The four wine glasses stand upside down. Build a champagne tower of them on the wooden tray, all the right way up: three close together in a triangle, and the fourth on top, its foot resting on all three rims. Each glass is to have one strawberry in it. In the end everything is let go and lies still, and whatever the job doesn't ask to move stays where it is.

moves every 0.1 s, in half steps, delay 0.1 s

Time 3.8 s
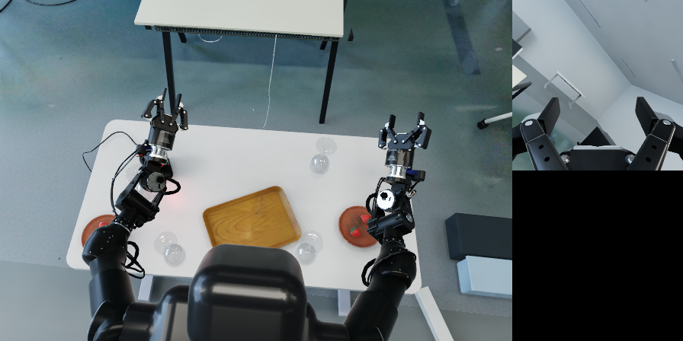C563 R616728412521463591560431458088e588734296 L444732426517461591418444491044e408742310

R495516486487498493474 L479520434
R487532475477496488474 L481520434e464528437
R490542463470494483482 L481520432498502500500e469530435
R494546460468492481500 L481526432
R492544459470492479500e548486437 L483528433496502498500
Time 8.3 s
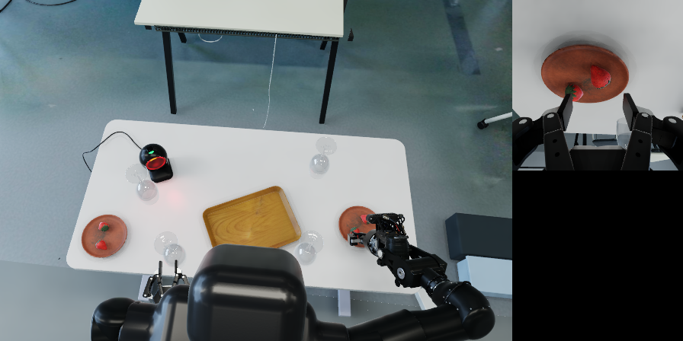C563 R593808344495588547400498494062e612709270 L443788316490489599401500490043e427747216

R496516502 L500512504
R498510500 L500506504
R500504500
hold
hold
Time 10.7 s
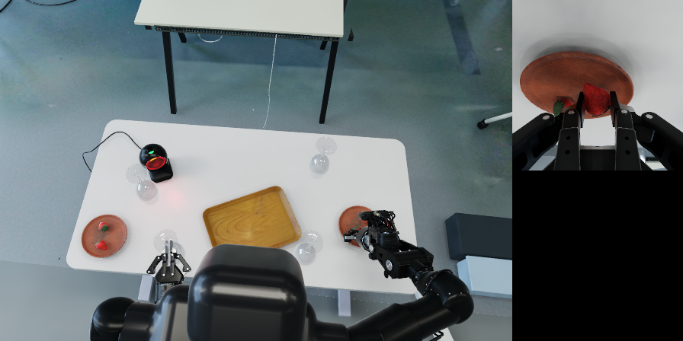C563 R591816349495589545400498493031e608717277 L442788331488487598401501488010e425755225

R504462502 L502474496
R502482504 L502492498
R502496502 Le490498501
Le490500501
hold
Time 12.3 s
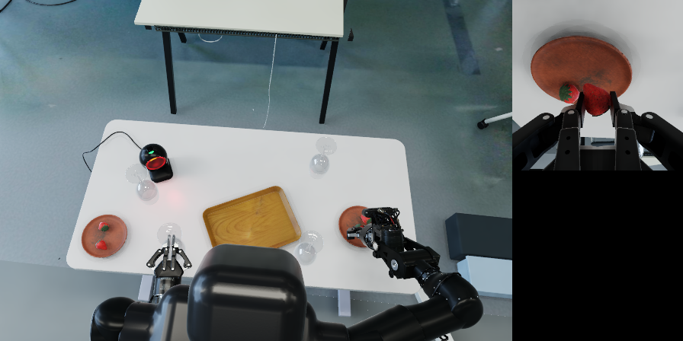C563 R592811349495589546400499493031e610713275 L445783334497493600400491496010e420752223

L527476531489522527491
L527476533491524527491
L527474533495526527491e439500538
L527476533495524527491e438502546
L533474533495526527491
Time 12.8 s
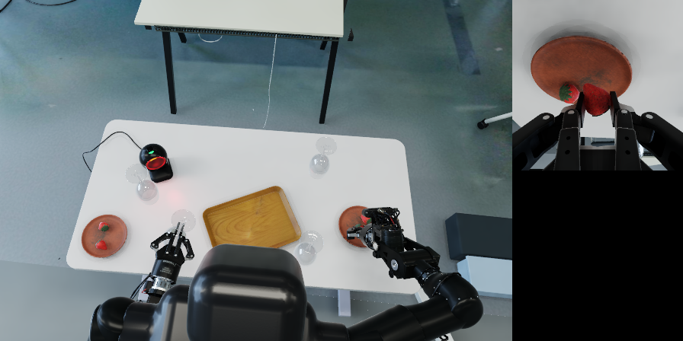C563 R592811349495589546400499493031e610713275 L452779342518505598407468519010e408751229

L531474533497528526491
L527474533499528526491
L527474533501526526491
R484484504504496502490 L527472533501526526491
R469468507506492503490 L525474534501528526491
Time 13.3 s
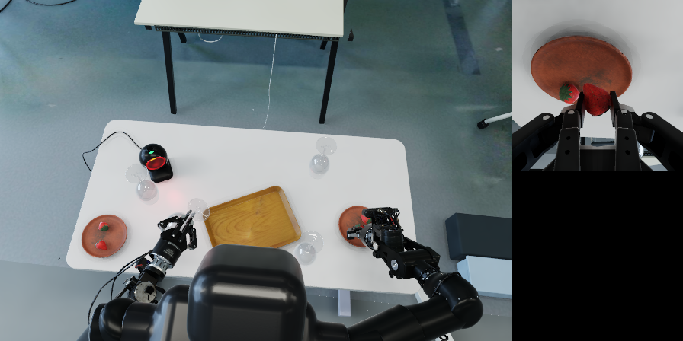C563 R592811349495589546400498492031e610713275 L459775349538517591424449541010e397752242

R457454510509488505490 L525472534503528526491
R455450512509486505490 L525474534505528526491
R453448511509486507490 L514480523529528553491
R453448511509486507490 L501490512552530579491
R455450510507486507490 L500500500557532587491
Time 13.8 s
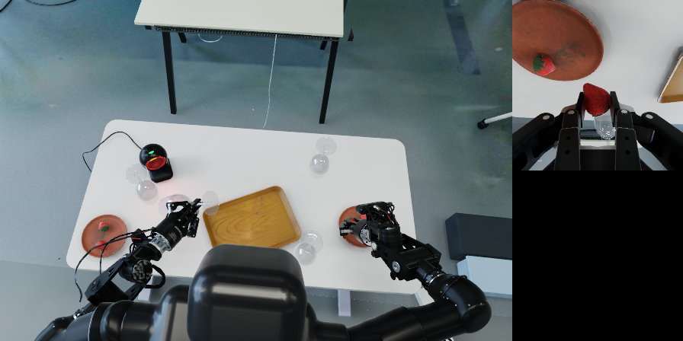C563 R581800352485585551402494481031e611709273 L463771355552523582460422548010e388748259

R453450511507484509490 L498498502557532587491
R453448511509484509490 L496500502557532585491
R453448511509486507490 L496500504557532587491
R453448511507484507490 L496502504557530587491
R451448511505484510490 L496498504559530587491
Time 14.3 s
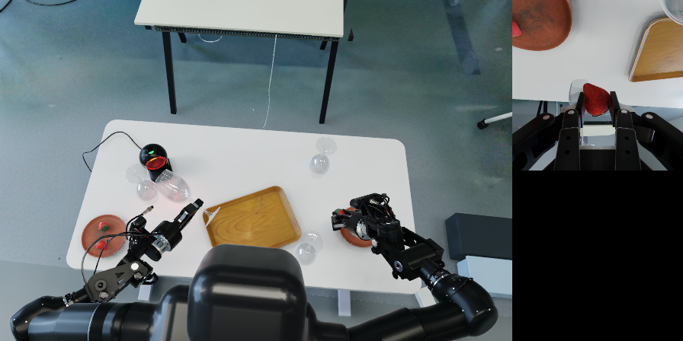C563 R569787354472580554406489468031e611705272 L461770356558525578541409498010e380737270

R453448513507484509490 L494500505559530587491
R453450511507484511490 L496500504557530585491
R453450509505482512490 L494500505557530585491e493468531
R455450510505482510490 L494500505559530587491e495470529
R455448514505484510490 L495498507559530587491
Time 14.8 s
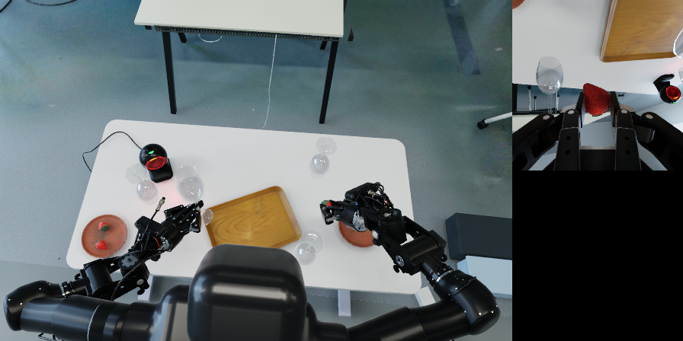C563 R557774357457574552413482454031e611702272 L461768357559529575581479445010e377729278

R451450513505482510490 L497498506557530585491
R449450513505482512490 L510494521532524557491
R449450511503482512490 L523490534507518529491
R451450511501484510490 L534482543502520522491
R451450511503484510490 L537480547500522524491
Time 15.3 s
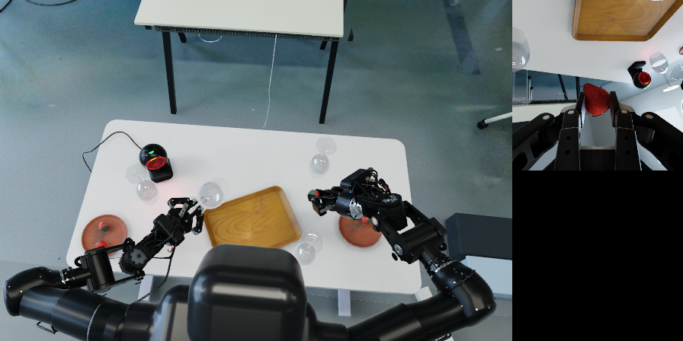C563 R545761359442567546423475441031e609701276 L465767361559540570560537429010e378725285

R449450511503482512490 L539478548500522524491
R449450511501484510490 L539474548502522524491
R449450511499484510490 L541476546503520526491e531468569
R447448509499484512490 L541478544505520526491e537460573
R449450511501484510490 L545472544505522526491
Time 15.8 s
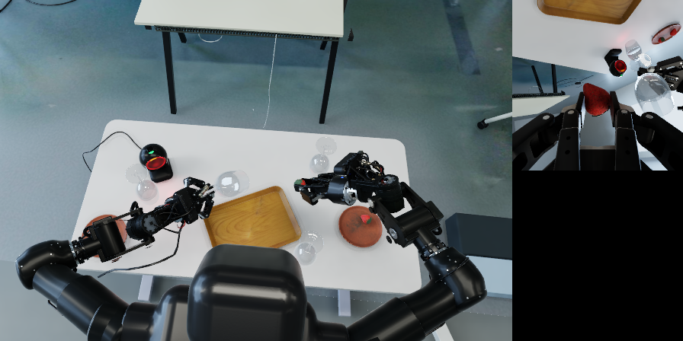C563 R533748361430561537435468431031e606700283 L475765370560556557534546418010e384720299

R449452509501484510490 L540474542503520526491
R467470507501492506490 L529480527504512516491
R473478507500494502490 L524482524503508514491e532460535
R471476507498494502490 L524490520500510516491e536450537
R467474507500494504490 L525476526504510516491
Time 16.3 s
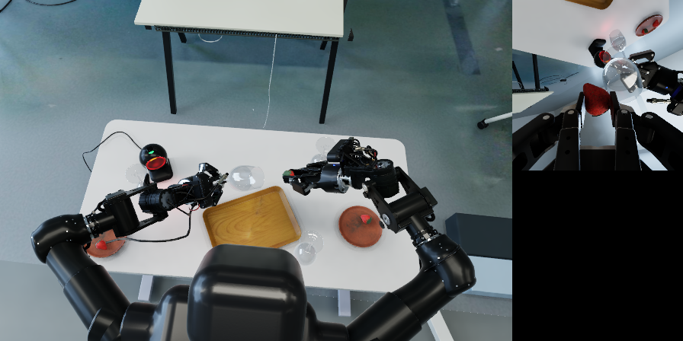C563 R524738364423557530444465425031e601699290 L484762377555568548512550414010e394711312

R474482505 L522478520503508510491
R471478507 L520476518501506508491
R461470514 L522466524501504506491e532456521
R471478509 L516470519e521464514
R486494501 L507480511
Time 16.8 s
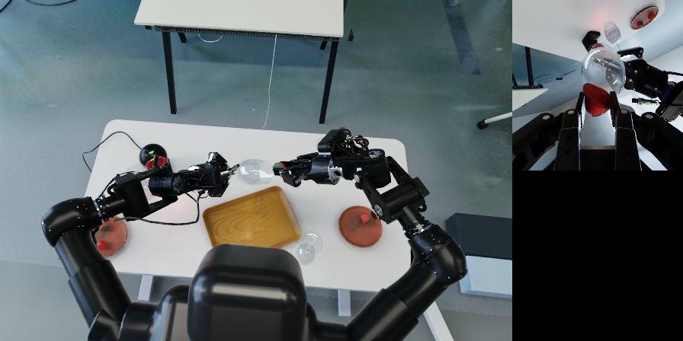C563 R518733366422556530445464424031e598697294 L488757381553572545504551414010e400704317

L501494506
L500498504
L500498504
L500498504
hold
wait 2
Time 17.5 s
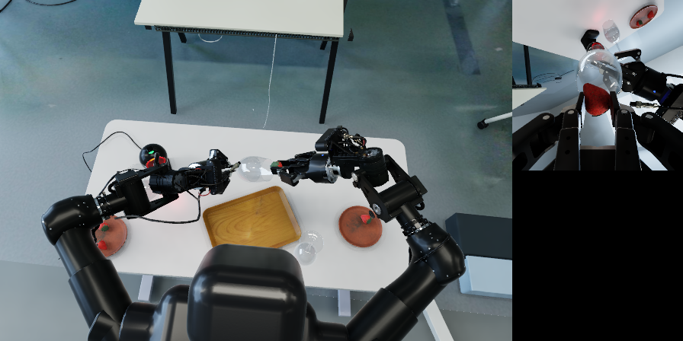C563 R517732366422556530446464424031e597697295 L489756382553571546504552414010e401702318

hold
R494506501
R488512503
R490510501
R490508499498498500490
R490508501
R490508503
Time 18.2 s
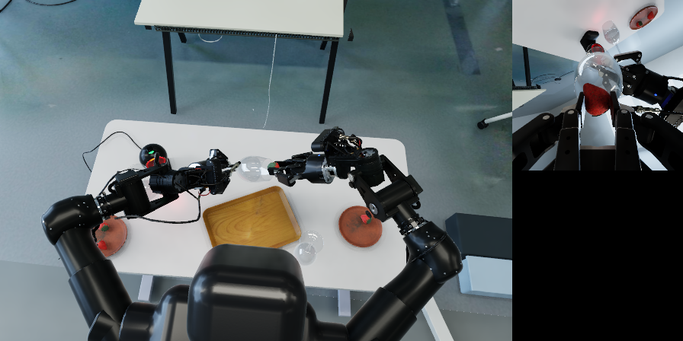C563 R515734366422556529446464424031e596698296 L489756382553571546504552415010e401702318

R492508503
R490510503e492492505
R490510503e492492505
R494500503502498500516
R496496502500498502516
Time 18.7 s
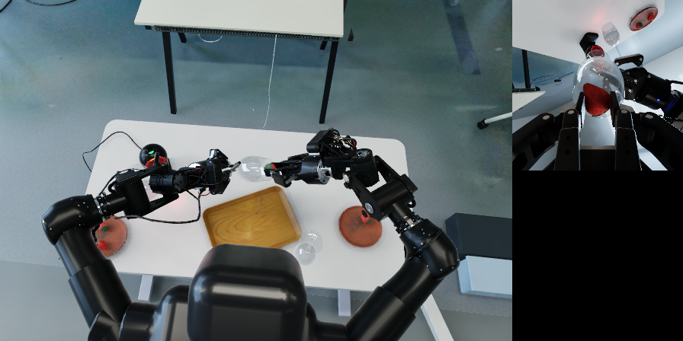C563 R512736367422556528446463424034e595697297 L489756382553571546504552415010e401702318

R500498502500500500512
hold
hold
hold
hold
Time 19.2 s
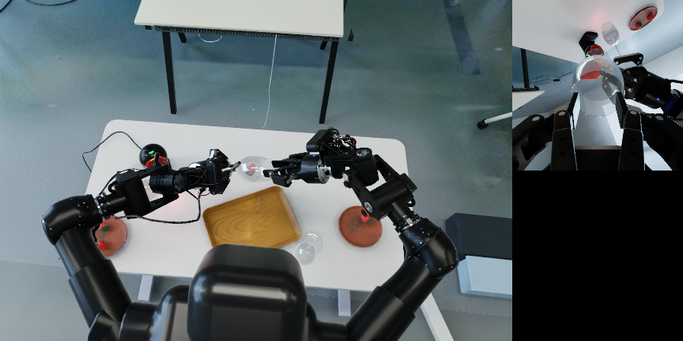C563 R512736367422556528446463424046e595697297 L489756382553571546504552415010e401702318

hold
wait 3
R516490494
R531480489
R531490485499512508500 L508518499495494488491
R520506480497522514500 L518534498489488475491
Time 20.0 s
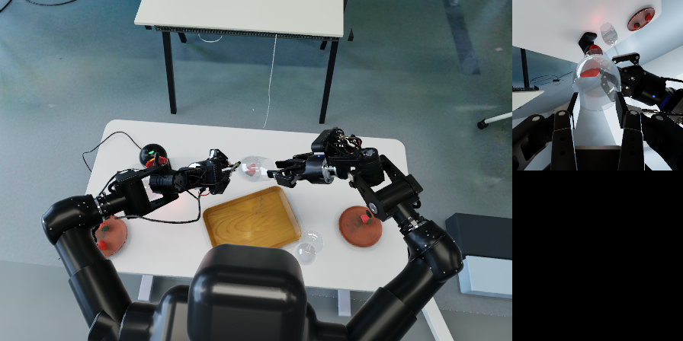C563 R515734366422555529446463425046e597697294 L489756382554570546506552415010e401704318

R511530473496526517496 L517556488487484469491e494548497
R504540476496528519500 L515564484487484469491e493554493
R499546472494530521500 L512572477489486469491
R497546472494530523500 L512572475489484467491
R497546472496528522500 L509576471489486467491
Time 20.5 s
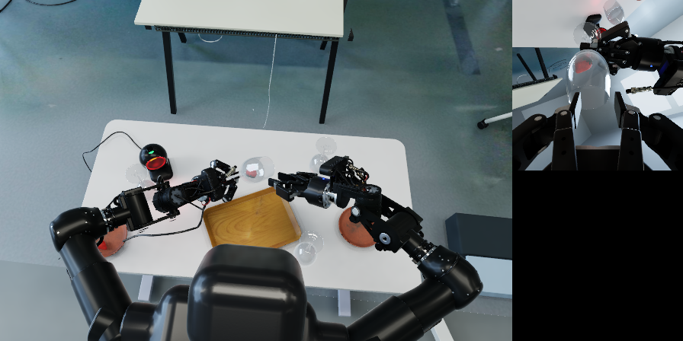C563 R516740361423542548437451440043e606703284 L493768381566556550531540414010e399717316

R495548470496528522500 L511574471489488467491
R495550468496528522500 L507574473489486467491
R493550469496528522500 L509572473491486467491
R493550469498526522500 L509572473491488467491
R487548467498524524500 L509570473493490467491
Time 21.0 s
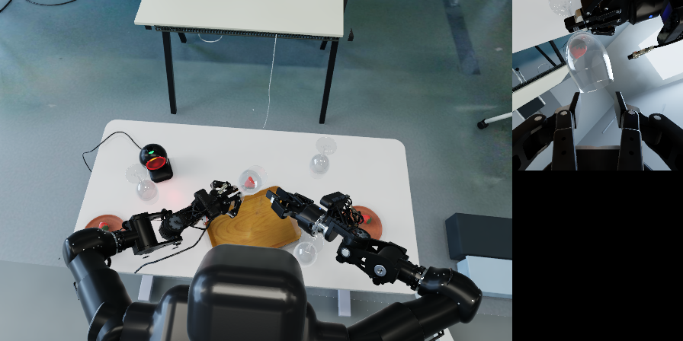C563 R515749355431526568434438457043e609712278 L494783376574537556551522417010e401735309

R490534479467524548500 L510564477495488466491
R491518487437522573500 L510558477495486466491
R498502498431524579500 L510558481497488468491
R500506498431524579500 L510564483497490472491
R500504498431524579500 L509562487497494486491
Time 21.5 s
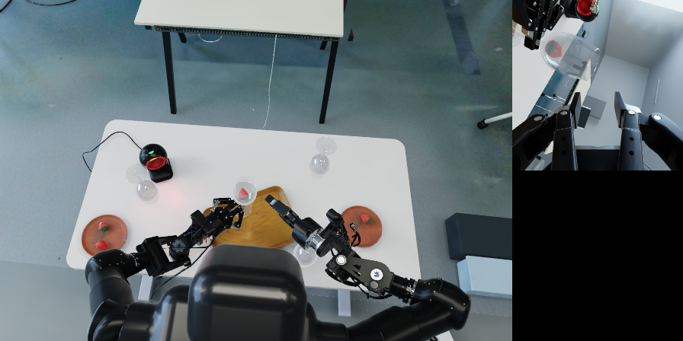C563 R514754352435521573474404504043e608723275 L495798372576515563564503423010e409752301

R500506498431524579500 L507556491
R500504498431524579500 L504536496
R498506496432524581500 L504524498
R508508479460518558500 L506516497
R518512462485514534500 L504516498e521516484
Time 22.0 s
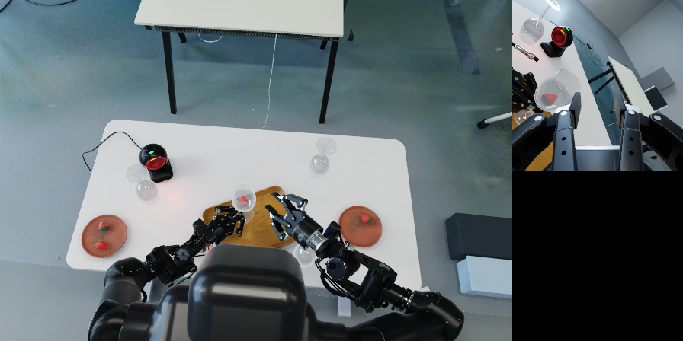C563 R515753352437519575544429555043e607732268 L496808371575513564565500424010e419759297

R531520453493516529500 L502510498e512514483
R535520448493518531500 L500508496
R537528444491516531500 L502504496500502500519
R537526444493516533500 L504502498500502500519
R539528446493516531500 L502500500500500498515
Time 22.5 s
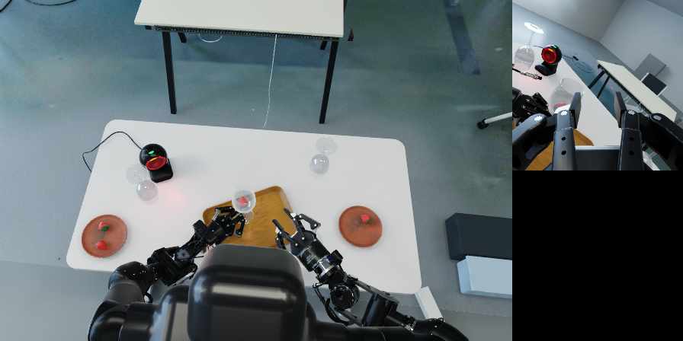C563 R522755341444504583570449550043e607735253 L496810371575513564565500424019e420760295

R539530446493516531500
R539532446495518531500e476520420 L484498483
R539534446495518533500e467526413 L469494467
R541538446493520533500 L451494455
R541538450495522531500 L445492451
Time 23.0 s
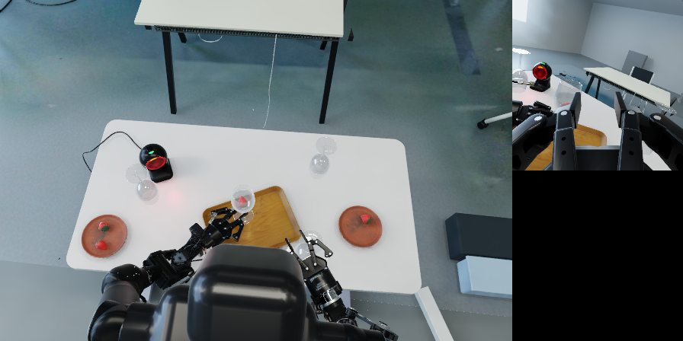C563 R533760326459489590589476538043e602739234 L491808365576511564565500424027e413759293

R537542452497524528500e447528427 L452476459495500507500
R536546456498526524500e434532422 L463458468491500511500
R535554464496532520500 L474444478491502511500
R533554473493536515500 L478448484491502511500
R519534484495524509500e426520445 L487466493495500507500
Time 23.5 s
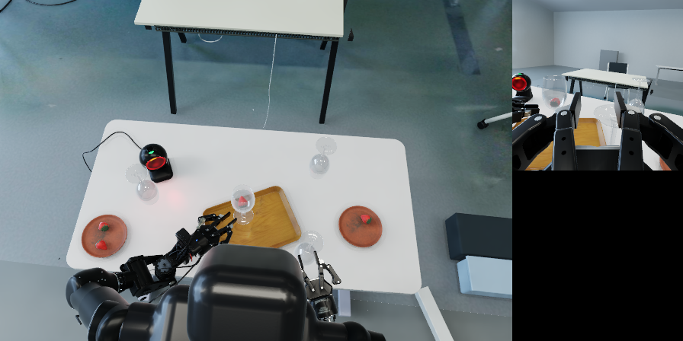C563 R542769317481484597598493518043e590745221 L484799358575521563565499424027e398752290

R515532488497520508500e432516459 L494486501
R515534488497520508500
R515536488497520506500
R511524493498516504500e442510478
R506522497498510502500e446508479
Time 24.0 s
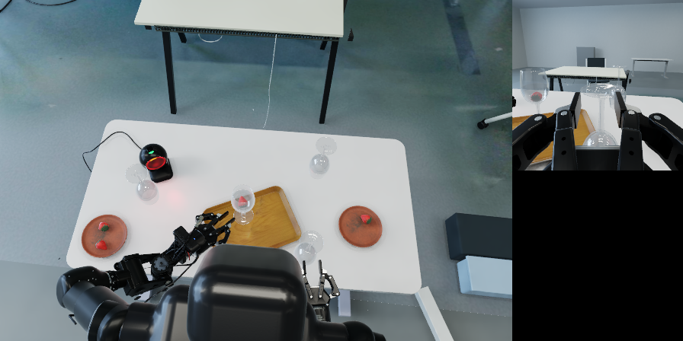C563 R546777315498485599600499501043e575749212 L483796358574523563565499424027e394748290

R502522500498506502500
R502520502
R502516502e465506493 Le501494512
R502516502498502500500e457504490 Le501494512
R504520498496506502500
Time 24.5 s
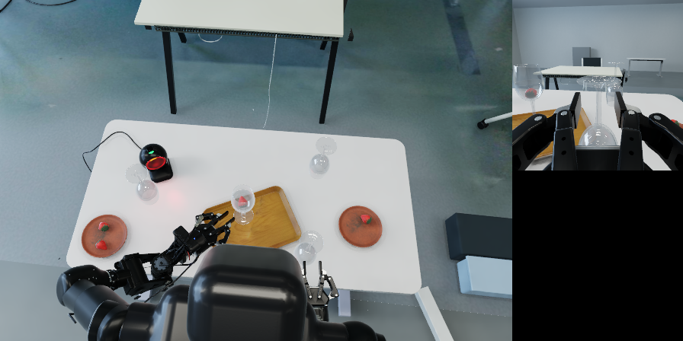C563 R547781315502485599600500498043e566751210 L483796358574523563565499424027e394748291

R502516500
R500510500
Re488502499
hold
hold
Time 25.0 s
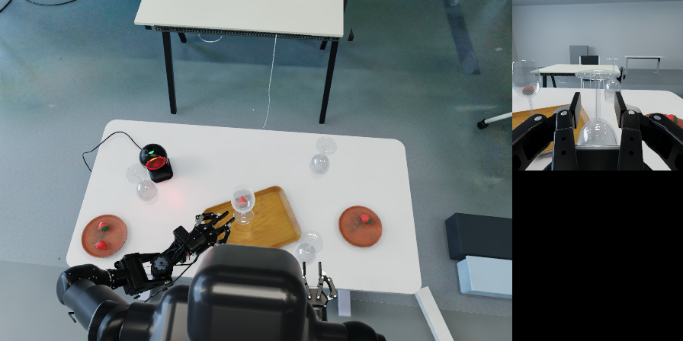C563 R547783315503486599600500497043e563752210 L483796358574523563565499424027e394747291

hold
hold
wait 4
L477500494492494503535
L455500488487488507535
L438502484481484512523
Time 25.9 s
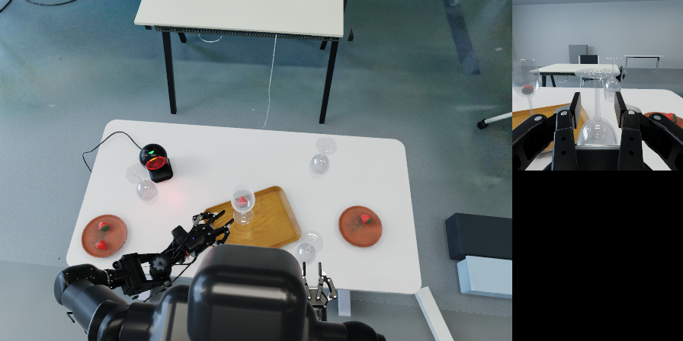C563 R547783315504486599600501496043e562752209 L480796357572527564567498426048e392746291

L432502485479482512506
L430500483479482510500
Re488500497 L430500483479482510500
Re488500497 L430500483481482510500
L430500483481480510500
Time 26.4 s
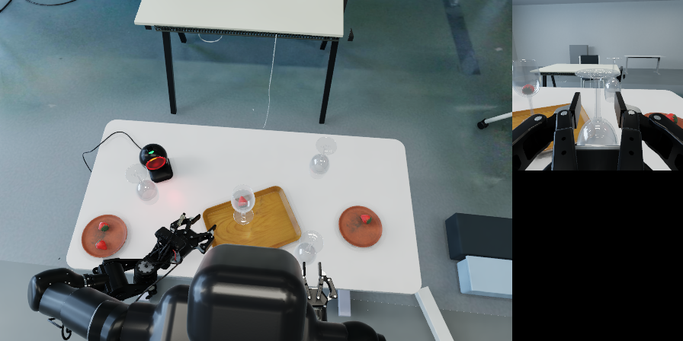C563 R547783315503486599600500497043e561752209 L463797353557545568579492439062e383736286

L430502483479480510500
L432500483481480508500
L430500485483478508500
L430502483481478508500
R502512516 L432502483482480506500
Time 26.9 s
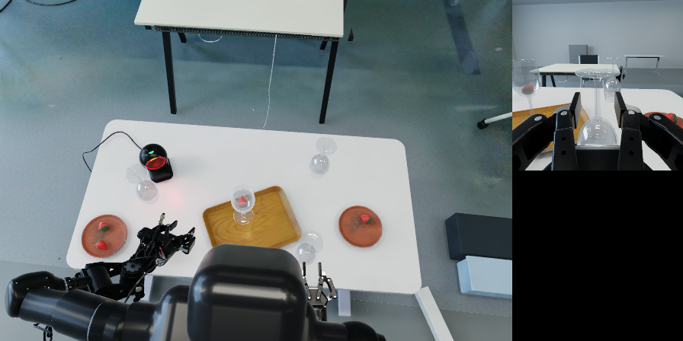C563 R547783315503486599600500497043e561752210 L444798349540562568590489458062e377726282

R501524534 L430500485482480506500
R501528550 L430502483482476506500
R499528554 L430500485484476506500e490470479
R499516552 L432502485484476504500e490470479
R499506546 L430506481484476504500
